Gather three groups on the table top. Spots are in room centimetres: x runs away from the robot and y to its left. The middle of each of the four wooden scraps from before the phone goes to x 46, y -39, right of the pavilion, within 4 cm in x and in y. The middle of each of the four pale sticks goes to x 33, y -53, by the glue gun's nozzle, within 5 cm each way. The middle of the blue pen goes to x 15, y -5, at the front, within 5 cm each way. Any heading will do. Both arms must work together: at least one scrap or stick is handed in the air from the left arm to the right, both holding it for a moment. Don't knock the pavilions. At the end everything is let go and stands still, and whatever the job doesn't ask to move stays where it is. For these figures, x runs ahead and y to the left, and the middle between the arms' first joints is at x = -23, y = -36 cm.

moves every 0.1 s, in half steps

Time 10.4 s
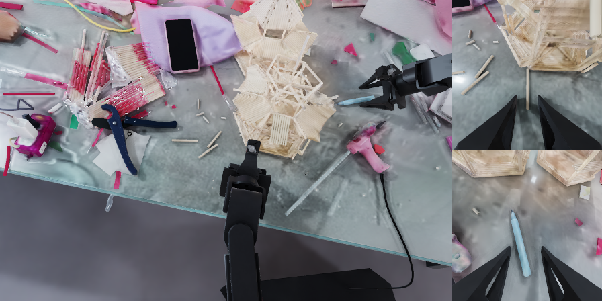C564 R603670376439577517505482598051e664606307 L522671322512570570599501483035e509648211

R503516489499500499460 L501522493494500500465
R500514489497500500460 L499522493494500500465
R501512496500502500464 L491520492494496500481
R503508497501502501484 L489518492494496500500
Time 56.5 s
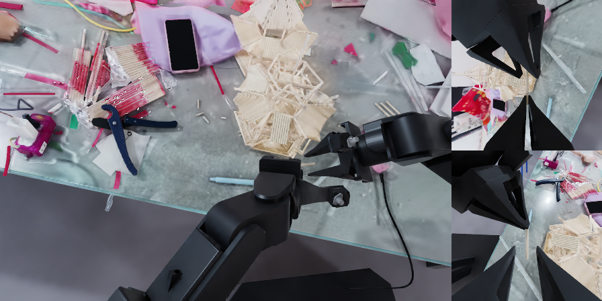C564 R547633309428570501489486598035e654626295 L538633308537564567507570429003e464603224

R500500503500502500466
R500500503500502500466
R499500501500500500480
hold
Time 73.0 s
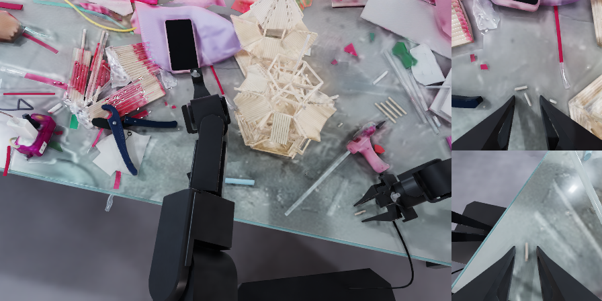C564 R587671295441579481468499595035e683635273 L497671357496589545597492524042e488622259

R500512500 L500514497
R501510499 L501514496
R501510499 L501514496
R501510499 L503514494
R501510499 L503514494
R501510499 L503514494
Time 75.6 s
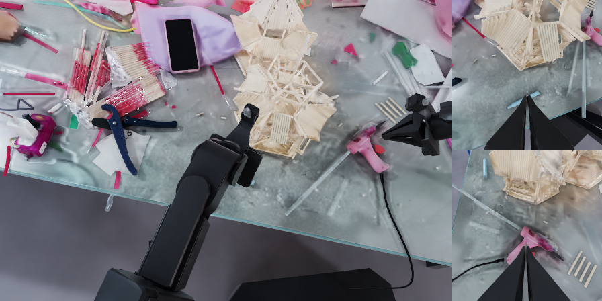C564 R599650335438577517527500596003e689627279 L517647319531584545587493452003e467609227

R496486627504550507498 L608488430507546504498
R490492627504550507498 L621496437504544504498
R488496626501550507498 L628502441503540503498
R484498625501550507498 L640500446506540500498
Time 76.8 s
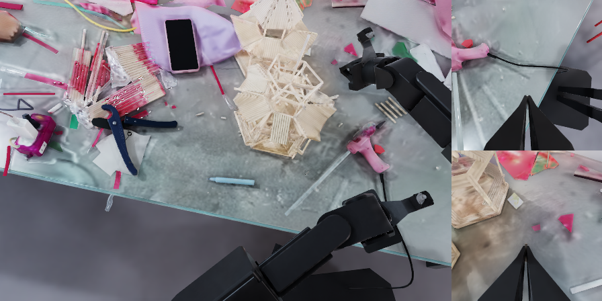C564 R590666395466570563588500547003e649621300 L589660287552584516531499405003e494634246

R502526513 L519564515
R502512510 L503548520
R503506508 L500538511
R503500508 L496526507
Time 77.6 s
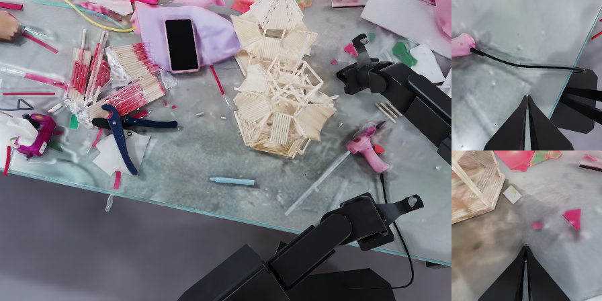C564 R590671396467571563589500547003e646619301 L591670290551585516531500405003e497636247

R501494504 L494502503
R501494504 L494502503
R501494504 L494502503
R501494504 L496502501
R501494504 L496502501
R501494504 L496502501
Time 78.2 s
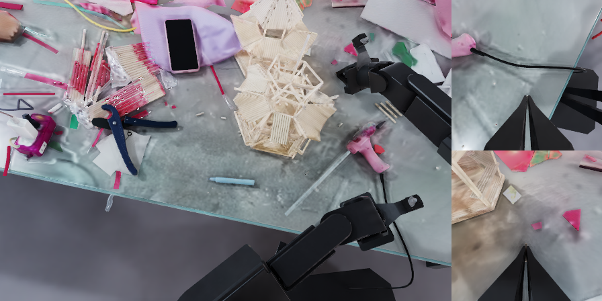C564 R590671396467571563588500547003e646619301 L591671290550585517531500405003e497636247

R500496503 L496502501
hold
hold
hold
R501500501500500500514 L500500500500500500521
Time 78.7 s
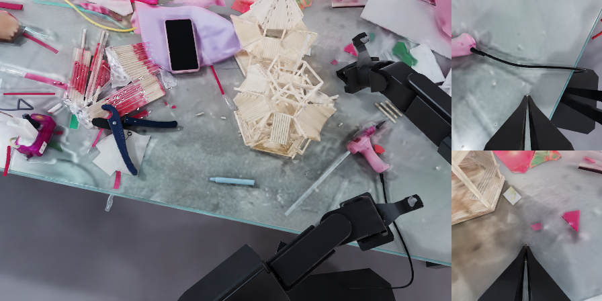C564 R590670396467571563588500547004e646619302 L591671290550585517531500405005e497636247

R501500501500500500510 L500498500500500500521
R500500500500500500507 L500498500500498500515
hold
hold
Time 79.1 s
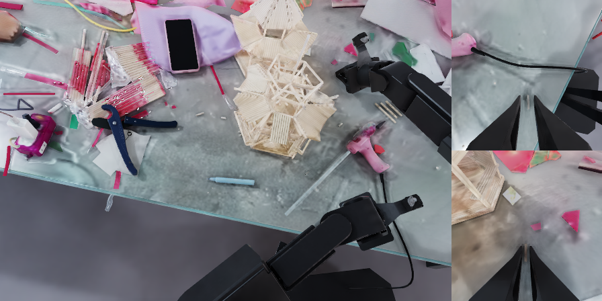C564 R590670396467571563588500547012e646619302 L591671290550585517531500405022e497636247

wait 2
R500490500 L499480499
R501482499 L497462497
R499458496 L487424496
R503440494 L470396496504502496500
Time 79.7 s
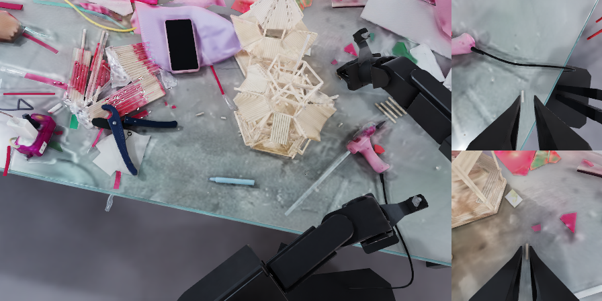C564 R590667396468572561588499547012e647619302 L590667287550586513532496405022e497636247

R510424482506498506524 L427400520510496496520
R517428463503496506524 L397418542511490497520
R519438432503482506514 L373452552509484503511e402410480
R519444409503468503500 L376466558508484500500e412412473
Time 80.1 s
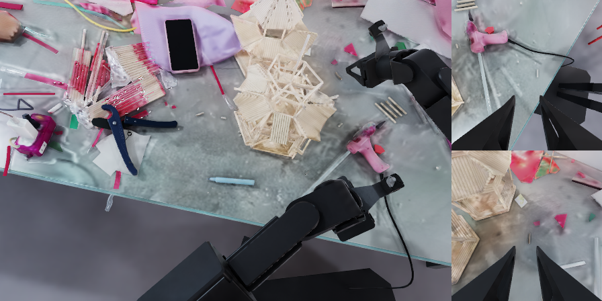C564 R592655389465573559585500552034e656623297 L573653292551584518537497407041e482624244

R524460395503462503500 L372474556506484503500
R522472389503458503500 L368482563504480504500
R519478384501456501500 L365484566503480503500
R519480384501456499500 L363480568503478503500
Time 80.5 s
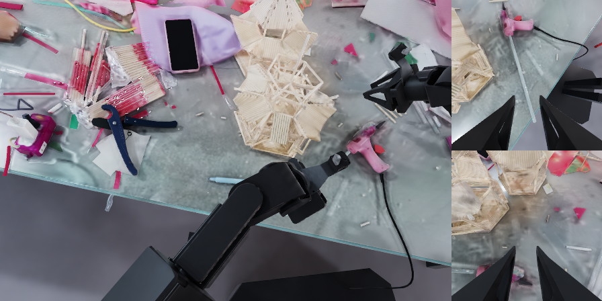C564 R597650367449574544566501575034e673628288 L551649300551583523544498410042e469609237

R517484385501456499500 L361482568503478506500
R513490381501454499500 L363482568501478504500
R507498378501454499500e551508457 L366486576503476503500
R506500377500456497500e543506459 L366488582503476503500
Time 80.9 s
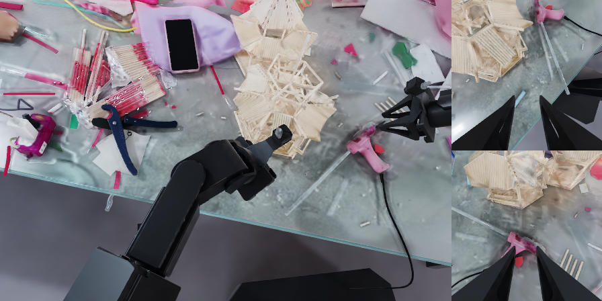C564 R599649341438575522534500594034e686628280 L524647313547583530555499416042e463598233

R500502377499456499500 L375496590500476503500
R503502380503454497500 L379502600501476501500e510506538
R500508380501456496500 L395512613501476501500e522520558
R496512373499454496500 L415522618500476500500
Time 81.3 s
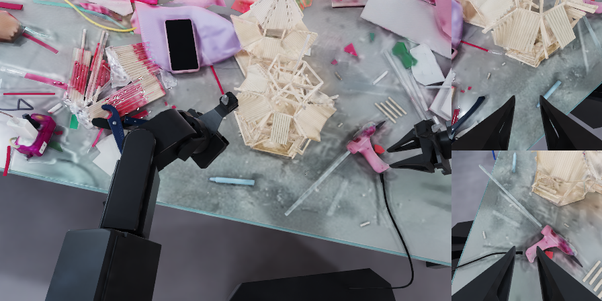C564 R599651318436577502503499600034e692628275 L503648330540584536565501424042e465598241

R493512373500454497500 L429526618499480499500
R493514376500456497500 L428532617497480500500
R483528391499464499500 L449544601497480497500
R475540408500472500500e490516487 L470552585497484497500
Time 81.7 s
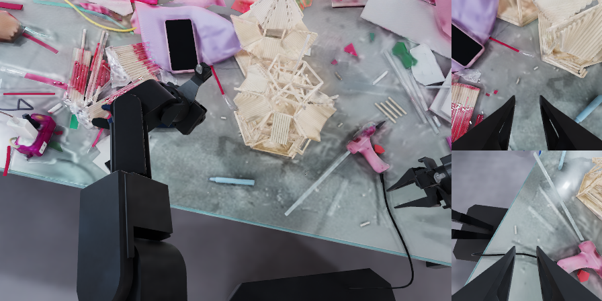C564 R598656298441579486476499597034e693628273 L491656351536584540573502431042e473600258

R470544437497482500500e480522489 L495556557496492499500
R466538455496488501500 L507548544497492497500
R469530478 L510530530
R484530485 L509520520
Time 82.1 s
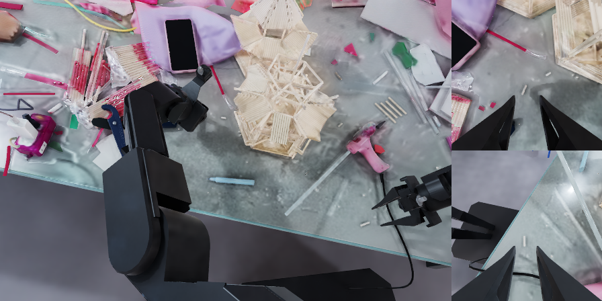C564 R592662291441579482469498595034e689632272 L492666357535585540575500434042e479601268

R496520490 L504504516
R497510492 L504494513
R497506492 L506488511
R497506492 L506488511
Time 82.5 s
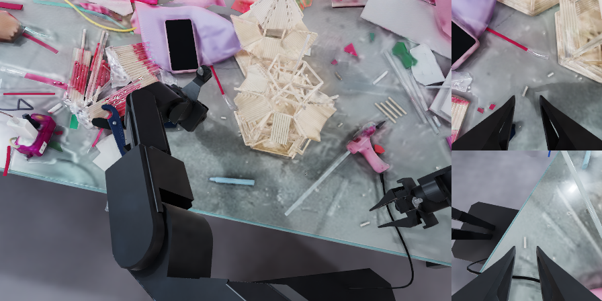C564 R591664291441579482469499595034e689633271 L492666358535585540575500434042e480601269

R500506494 L506492508
L504496504
hold
hold
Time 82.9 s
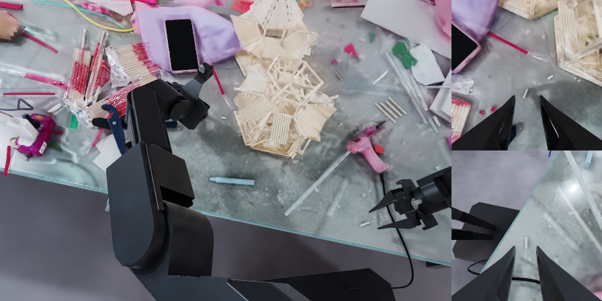C564 R592664290442579481469500595034e688633271 L493666359535585540575500434042e480600270

hold
R490512496500498500500 L500512506
R482522493501496501500 L503524511
R483524492 L503526511
R493522493 L501524507
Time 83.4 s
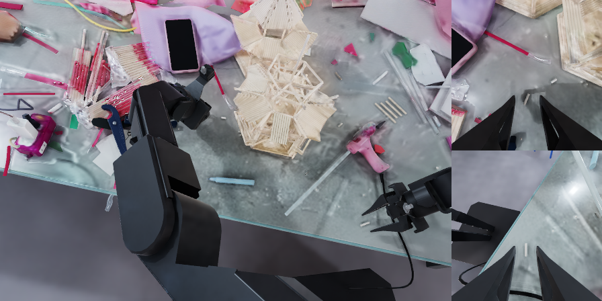C564 R589668289441578481467499594034e686635270 L494669361536584541575500433042e483600273

R500520500 L497518500
R500518500 L496514496
R500516500 L500512494
R500514500 L500514492
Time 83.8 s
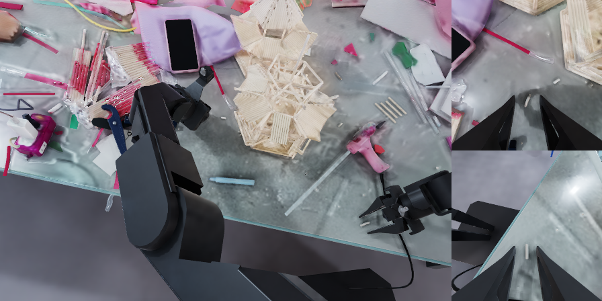C564 R589671289441578480466498594035e685636269 L494671361536584541575500434042e484600274

R501510501 L501512493
R501510501 L503510494
R500508500 L503508494
R500508500 L503508494
R500508500 L503508494
R500508500 L503508494
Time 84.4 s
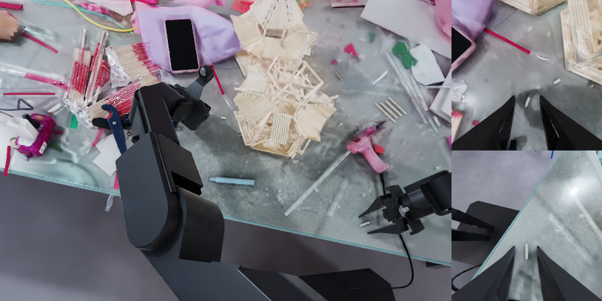C564 R589671289441578480466498594035e685636269 L494671361535584541575500434042e484600274

R500508500497502497465 L503508494497502500460
R500508500497502497465 L503508494497502500460
R500508503499502499479 L500504497500498500474
R506504503 L503504497500500500495
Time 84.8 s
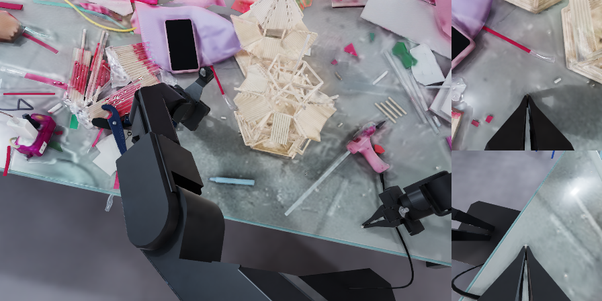C564 R589671288441578479465498594003e685636269 L494671361535585540575500434003e484600274

R506504503 L501506496
R504504501 L501506496
R504504501 L501506496
R504486501 L500490497
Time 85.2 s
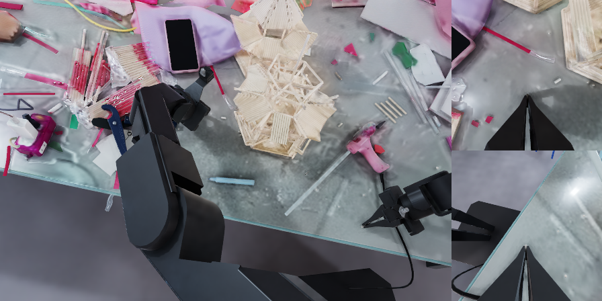C564 R588671288441578479465498594003e685636269 L494671361535584541575501434003e484600274

R504470501 L499476496
R513434504 L486448483
R523406505 L470420476
R546400545511504503498 L459400457507502501498
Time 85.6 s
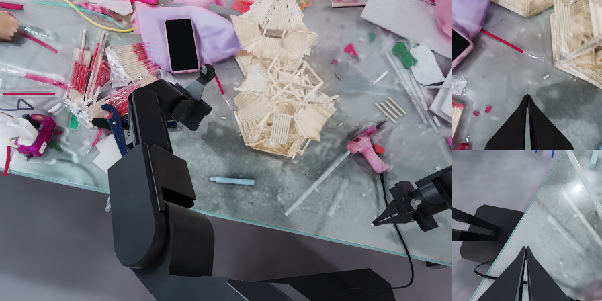C564 R592661289441578477469504595003e689633271 L493664356537585537575497434003e479601267

R557406567509514503498 L471396444507504501498
R546436599507532501498 L519420421509514503498
R524456621510542504498 L553438406510518501498
R510470624506546506498e499488516 L574450393510524501498
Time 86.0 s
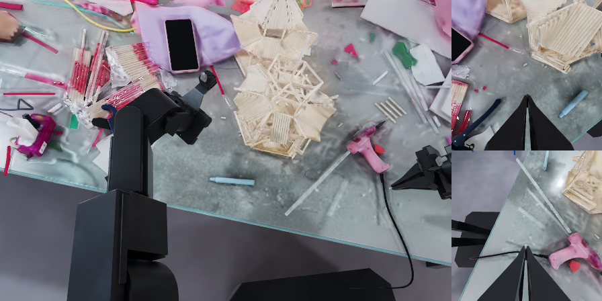C564 R599652308437578494493502600003e694627274 L497653339539584537571497430003e469601249

R508478631503548506498e489494520 L578450392508524500498e467498406
R507478633504548504498 L587450400507524501498e477498421
R501478633504550507498 L598458409508522500498
R494480629504548507498 L611468418507524501498
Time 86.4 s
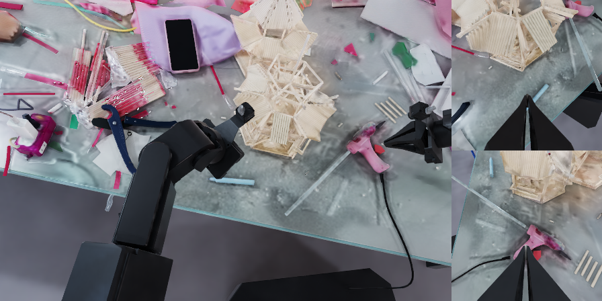C564 R600651334438576519529500596003e689628278 L515648320544584532562498421003e465603235

R494482629503548506498 L617476424504524501498
R486484629504548507498 L625484441506522500498
R480488629506548506498 L634498446503524500498
R474494623503548506498 L647506448503526497498
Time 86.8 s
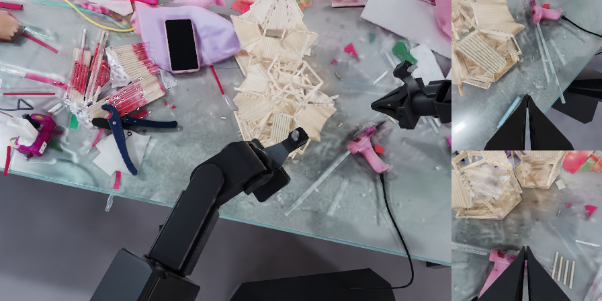C564 R597651359448574542562499578003e676630284 L537649309546585528552500414003e469609235

R470496625503548506498 L644504451503524497498
R469500623503546506498 L638504451501522499498
R469506621503544506498 L638504453503522497498
R474530603503534503498 L640506452501522496498
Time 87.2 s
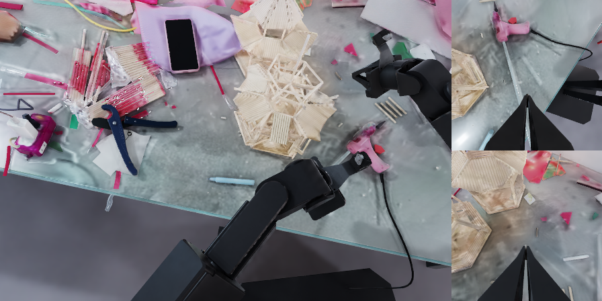C564 R590653383461570561584499554003e658627293 L563652301548585521541500409003e480622242

R478554585499524501498 L635510453501520499498
R491566555494514497498 L617530466501516499498
R499560535494504497498 L599548479501514496498e561536532
R504540524 L558562492497506500498e536518521
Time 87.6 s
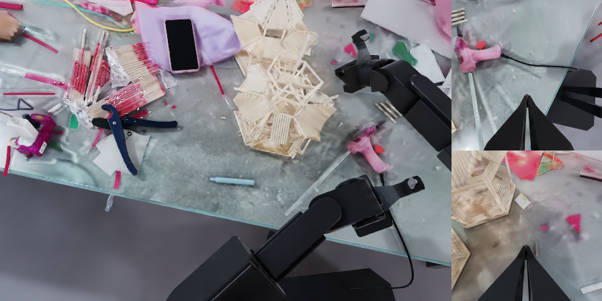C564 R587666393466570563588501547003e647622299 L586659294552584517530501405003e494633248

R506528517 L524570510496500504498
R499512513 L509552517
R496502510 L502544510
R497494511 L500534503
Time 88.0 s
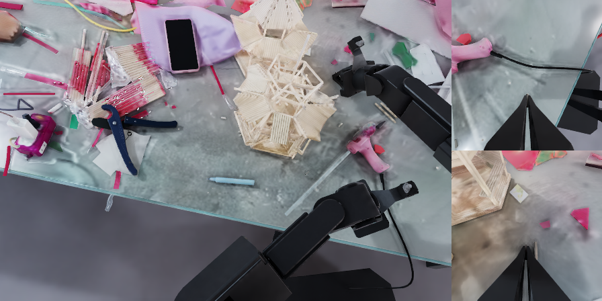C564 R587671394466571562588501547003e645621300 L589669296551584517531500405003e497635249

R499494510 L497526503
R500494506 L496514504
R499494504 L496508504
R499492504 L496506504
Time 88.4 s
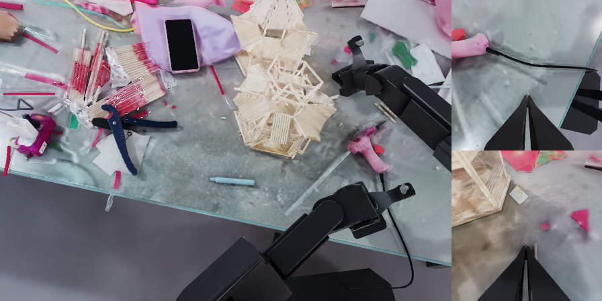C564 R587671394466570563588501547003e645620301 L589671296551584517531500405003e497635248

R500492506 L497504506
R500492506 L496502504
R500494503
R500494503 L499500504
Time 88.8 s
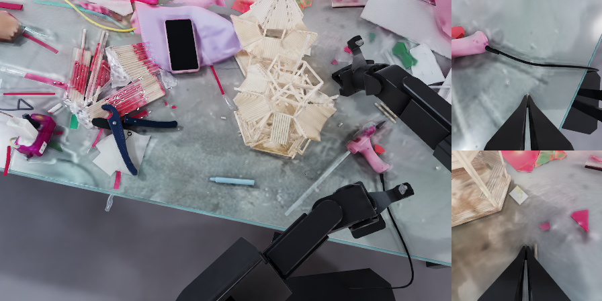C564 R587671394466570563588501547003e645620301 L589671296551585516531500405003e497635248

R500494503
R500494503
R501494504
R501494504
R501494504
R500494503
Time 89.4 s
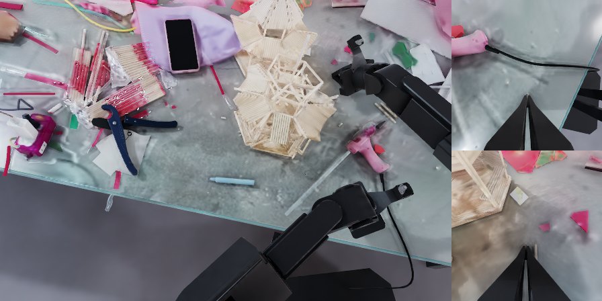C564 R587670395466570563588500547003e645620301 L589671296551585516531500405003e497635248

hold
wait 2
R499498501500500500514 L500498500500500500521
R500498500500500500509 L500498500500500500521
R501498501500500500507 L500498500500500500515
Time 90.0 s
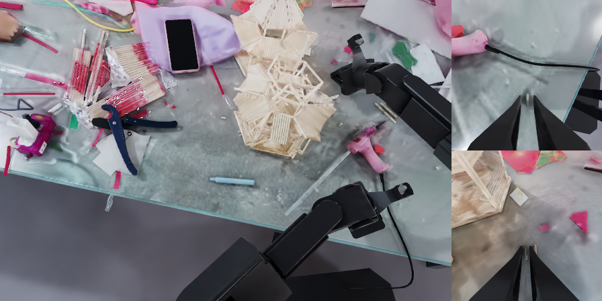C564 R587670395466570563588501547012e645620301 L589671296551585516531500405021e497635248

hold
hold
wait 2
R500490500 L500480500
R501482499 L497464500
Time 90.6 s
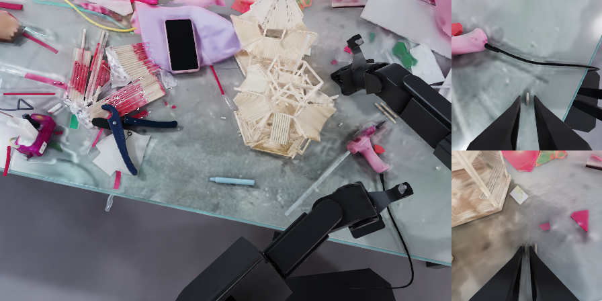C564 R587670394466571562588501547012e645620301 L588671296550585516531499405022e497635249

R501462496 L483428497
R506448494 L467400493506500497500
R511432483504498501524 L428402511513500496500
R515434464503498503524 L393424524516502496500
